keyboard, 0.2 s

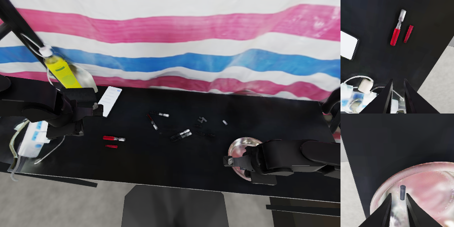R 255 532 86, 0 100 -1, 9 1 100, 21. L -281 435 186, 0 100 0, 24 0 -97, 17. Base. Camera 556, 0 87 50, 100 0 0

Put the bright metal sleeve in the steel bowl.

R> r22 w5 k1 e3 l1
